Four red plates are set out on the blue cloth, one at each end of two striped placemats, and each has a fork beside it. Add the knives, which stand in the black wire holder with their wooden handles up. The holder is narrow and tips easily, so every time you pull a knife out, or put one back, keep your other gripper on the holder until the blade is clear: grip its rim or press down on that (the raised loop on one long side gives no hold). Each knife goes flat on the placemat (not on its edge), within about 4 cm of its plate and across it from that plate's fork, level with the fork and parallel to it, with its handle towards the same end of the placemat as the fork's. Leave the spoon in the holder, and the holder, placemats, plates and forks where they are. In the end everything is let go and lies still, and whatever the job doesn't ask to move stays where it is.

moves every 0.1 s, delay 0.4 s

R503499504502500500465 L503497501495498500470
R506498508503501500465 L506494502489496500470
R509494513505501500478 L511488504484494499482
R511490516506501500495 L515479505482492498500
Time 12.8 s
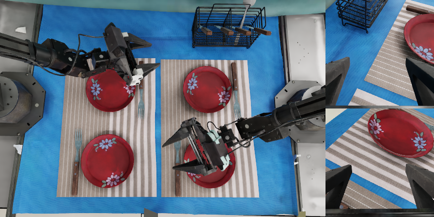C578 R510673256412533466457476587063 L498672332588533534538492408063

R514489519509501500500 L517475507481491497500
R517489521510501500500 L518474507480491496500
R519490523511501499500 L519472507480491496500
R520490525512501499500 L519472508480491496500
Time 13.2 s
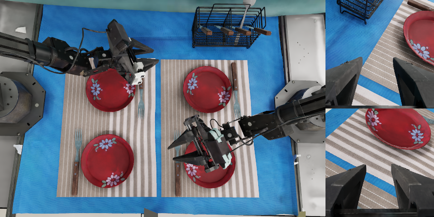C578 R512674259413537468457474587029 L499673332585541532543480412034

R520489526513501498500 L518472510481490496500
R521490527513501498500 L517472512481490497500
R522490527514501497500 L517471513481489497500
R522490528514501497500 L517471514482490498500
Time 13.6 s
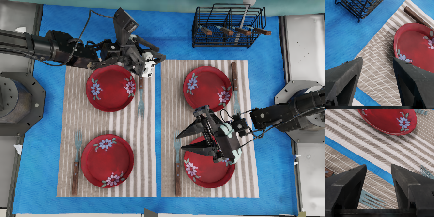C578 R519671267413542474458464583028 L504669332582550529552457426034

R523490528514501496500 L517472514482490498500
R523490528515501496500 L516474514481490498500
R523490528515500495500 L515479514480490499500
R523490528514500494500 L515481514480490499500
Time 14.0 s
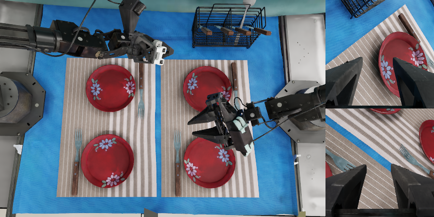C578 R526668277415549483457451576028 L509664333578557525561441447034

R522489528514500494500 L515482514480489500500
R522489528515500493500 L515482514480489501500
R522487527515499492500 L514482516481490501500
R522486528516498492500 L513483517482491501500
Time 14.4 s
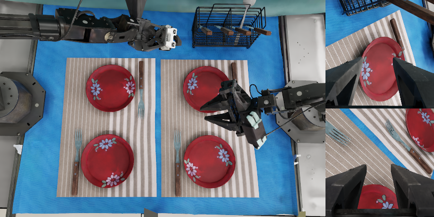C578 R535665287418556493454440566028 L514659335575564520566431471034

R520482527515498491500 L513484517481490501500
R518477527513499492500 L513483516481490502500
R517474527512499491500 L513482515481490502500
R517473527512498490500 L513482515481491502500
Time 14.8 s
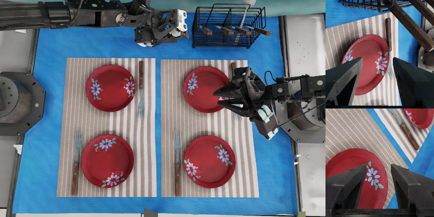C578 R544662297423564503447434553028 L518656337570570511571429499034

R518473527511498489500 L514483515481492503500
R518472527511498489500 L514484515481492504500
R518472527510498488500 L514484512481493505500
R518472527509497487500 L515484510482494505500
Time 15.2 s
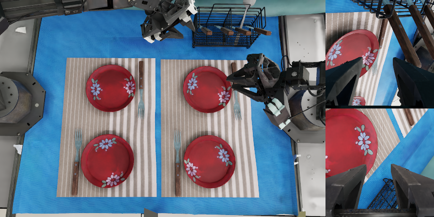C578 R552656306432572514438433540028 L522654340565576501573437525034

R518475527508497486500 L514487506485496504500
R517476528508497487500 L514490501487497502500
R516480528507496486500 L509489501493498500500
R516483529506496485500 L505487504498499498500
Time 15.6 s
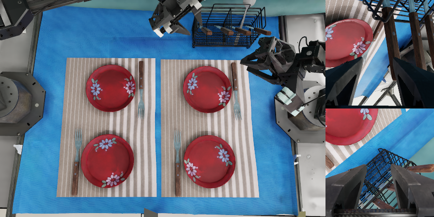C578 R560648316443579522426439529028 L527653343559580487575452546034

R515487530504496485500 L503484505501499497500
R515490531504496485500 L502484505501499497500
R514494532503496486500 L501485505501500497500
R513498532502495486500 L501486505501500497500
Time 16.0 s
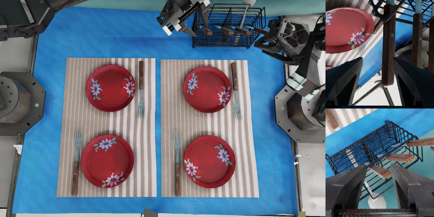C578 R567641325456585527416450519028 L531654342555581478576464555034

R511504532501495486500 L500488505
R509508532500495487500 L500491504
R507513532499495487500 L500492502
R506514532498495488500 L500493501
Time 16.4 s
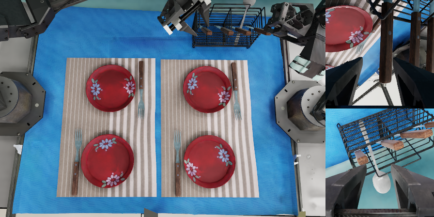C578 R574640335471591529407466513028 L531653342555580478575464555034

R504516530498495489500 L499495500
R503516527498495491500 L500495500
R501511520499496494500 L500495500
R500508518499497495500 L500497500
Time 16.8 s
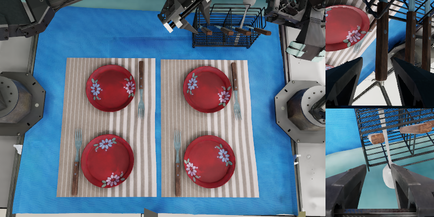C578 R578644345484595527402482508028 L531652343556580478574463556034

R499507516499497496500 L500498500
R499506515499498496500
R499504513499498497500
R499501509
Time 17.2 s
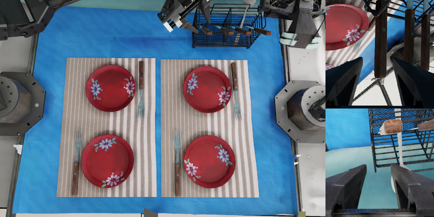C578 R580651353493597523400492504028 L531651343557579478574462555034

R498501509500498498500
R498501509
R498502509500498498500
R498502510
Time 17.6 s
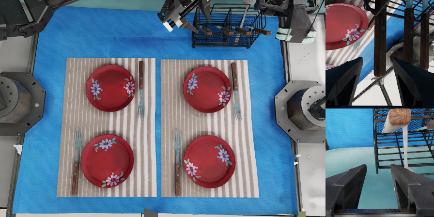C578 R580654356497598521400496502028 L531650343557579478574462555034

R498500508500498499500
R498498506
R498497505
R498496504
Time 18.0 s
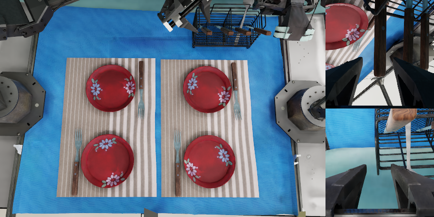C578 R580656358499598519400499502028 L531650343557579478574462555034

R498496504
R498497503
R499499502
hold
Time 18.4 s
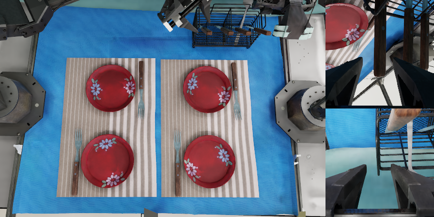C578 R581657359500598519400499501028 L531650343557579478574462555034

hold
hold
hold
hold
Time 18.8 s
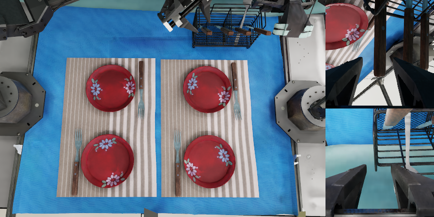C578 R580656360499598520400499500028 L531650343557579478574462555034

R502511500 L505507500500501501500
R504523502501500499500 L511515500500503501500
R504530502 L514523499500503501500
R503530501 L514530495
R502525501 L513526493
R502521501 L512523491
R502515499 L509519492
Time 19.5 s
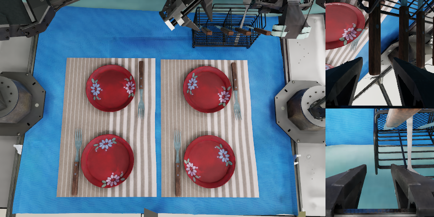C578 R580660361499598521400499500028 L533650344558579478574461554034

R502511498 L507516493
R502508497 L505514495
R502507497 L504513495
R503506497 L504513495
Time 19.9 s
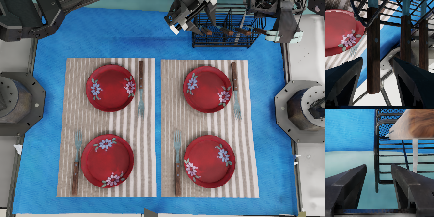C578 R580667363500598521400500499028 L536655343557579478575461554034

R503505497 L504513494
R502504496 L503513494
R502504496 L503512494
R501504497 L503512495
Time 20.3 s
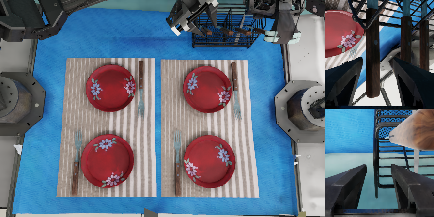C578 R580668363500598521400500499028 L537656343557579478575461553034

R500502498 L503512495
R500501499500500500472 L502509495499501501466
R500500499500500500472 L501505497500500501466
R500500499500500500485 L500503499500500500480
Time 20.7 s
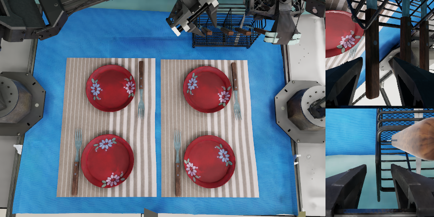C578 R581669362500598521400500500028 L537656343557579478575461554034

L500503500500500501488
L500501499500500500488
L499502499500500501488
L498497497
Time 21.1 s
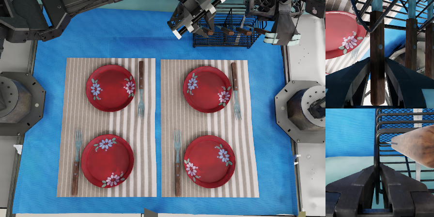C578 R581670362500598520400500500002 L538658342556579477575462553013

L498491494
L498481485501500500490
L498472478502500500490
L499462469504501499490
L499457464505502499490
L499463472505502498490
L498465475505501498490
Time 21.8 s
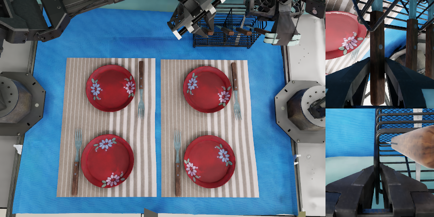C578 R581670362500598521400500500002 L537658341556580478575462554013

L497468476505500499490
L497468475505500498490
L497475483504500498490
L497478487504500498490
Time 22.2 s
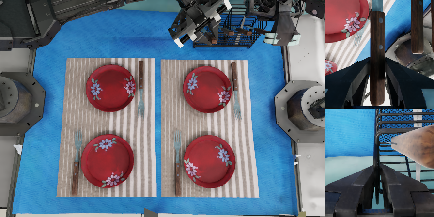C578 R581670362500598521400500500002 L538648331555581481576460551013

L497481489503499499490
L497481489503499499490
L497481489503500498490
L498482491503500498490
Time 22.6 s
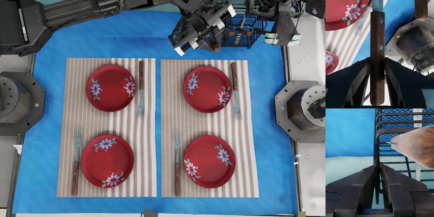C578 R581670362500598521400500500002 L538642324555582485577458549013

L497482492502500498490
L498484493502500498490
L497483493502500498490
L498483492503500498490
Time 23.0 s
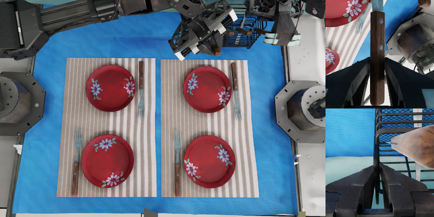C578 R581670362500598521400500500002 L537640320555583487577457548013

L497483495502499498490
L498485499501499498490
L497486501
L498486502501499497490
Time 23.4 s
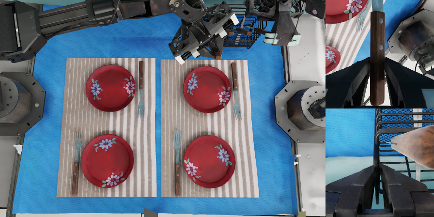C578 R581670362500598521400500500002 L537639317554583488577456547013

L498486502501499497490
L498487502501499497490
L498492502
L498497502
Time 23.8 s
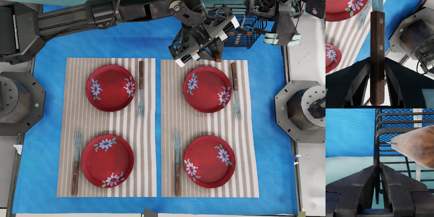C578 R581670362500598521400500500002 L537638316554583489577456546013

hold
hold
hold
hold
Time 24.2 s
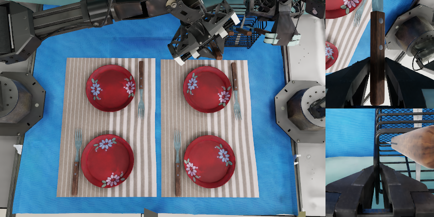C578 R581670362500598521400500500002 L537635316556582490576454546013

L496501496501500501490
L493504491501499503490
L488506484501499505490
L485508478502500506490
L483512474502500507490
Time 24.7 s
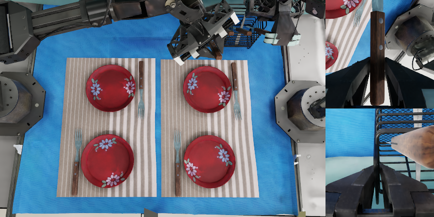C578 R581670362500598520400500500002 L536635316556582490576454547013

L481515473503500508490
L479516472503500509490
L478517472503500510490
L478519471504500510490
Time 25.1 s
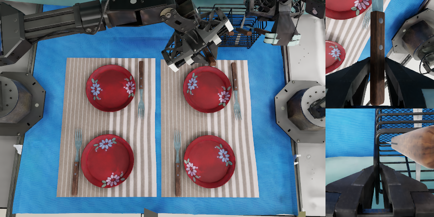C578 R581670362500598520400500500002 L532637312552585492577457548013

L477520471504501510490
L477521471505501510490
L476522472505502511490
L475524473505502511490
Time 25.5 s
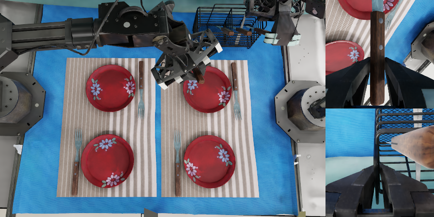C578 R581670362500598520400500500002 L525642303544590496580463548013

L475524473506503510490
L475525474506503510490
L475524474507504510490
L474525474507505509490
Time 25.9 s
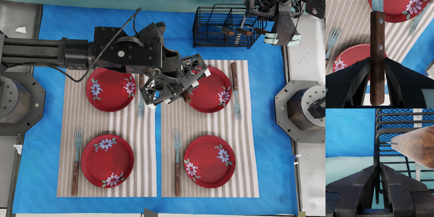C578 R581670362500598520400500500002 L517648293534594500584470546013

L473526476508506509490
L473526477508507508490
L473526477509507508490
L472525477510508507490
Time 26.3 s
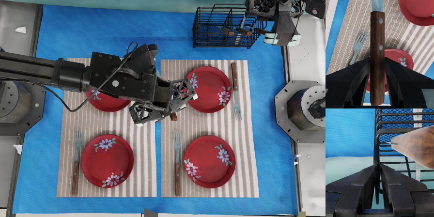C578 R581670362500598520400500500002 L509655284524597506588476541013

L472524478511509507490
L472524479512510506490
L473524480513510506490
L475523480514510505490
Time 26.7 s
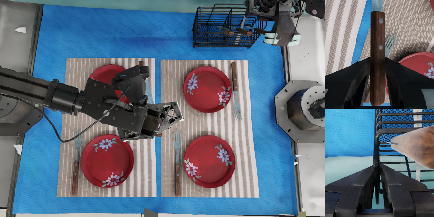C578 R581670362500598520400500500002 L500662276517598513592479532013

L476523479515510505490
L479524479516509504490
L481527478518508505490
L487528477518506504490
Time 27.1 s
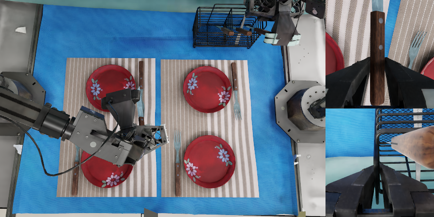C578 R581670362500598520400500500002 L491669268515596524596480520013

L493526476518505502490
L504524474515504498490
L510523473512503496490
L513522474507502493490
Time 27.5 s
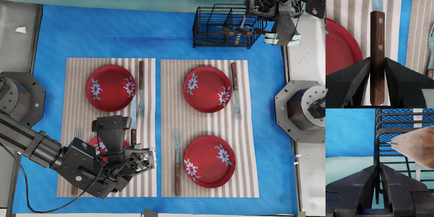C578 R581670362500598520400500500002 L485674260516591538598479507013

L515522475503502491490
L514523478500501491490
L512522481499501493490
L509521485499501495490
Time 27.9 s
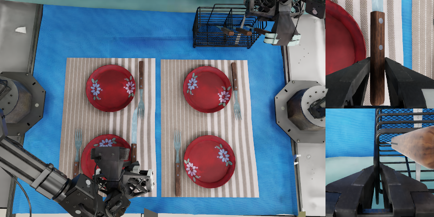C578 R581670362500598520400500500002 L486680250522584549597474501013

L506516491
L503517496
L501517499
L500518500503500501490
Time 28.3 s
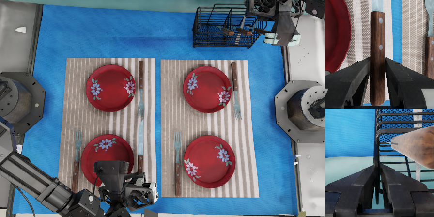C578 R581670362500598520400500500002 L490685243532583546593463502013

L499517501503500501490
L499516501503501501490
L498516501503501502490
L498517501503501502490
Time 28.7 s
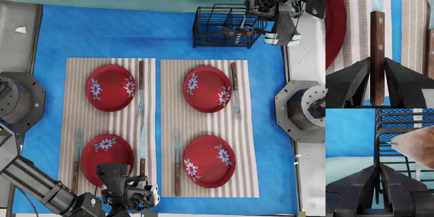C578 R581670362500598520400500500002 L492688241534583545592461502013

L497517502503500502490
L497514502503500502521
L497511502503501502521
L497510502503501502516
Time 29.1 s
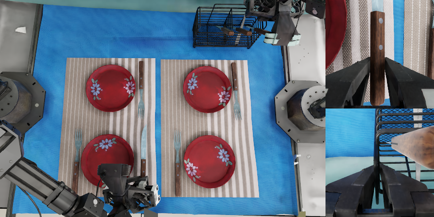C578 R581670362500598520400500500002 L492691240534583545592461502013

L498509502503501501500
L497510503504500502500
L497509502504500502500
L498507502503500501500
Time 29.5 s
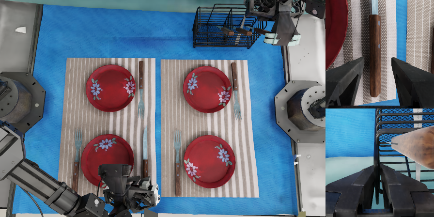C578 R581670362500598520400500500002 L492692240534583545592461503031

L500503500
hold
hold
hold
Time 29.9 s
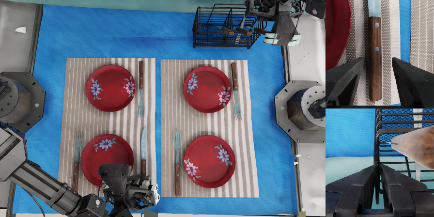C578 R581670362500598520400500500002 L492694241533582547593462502032

hold
hold
L498490498
L497481497
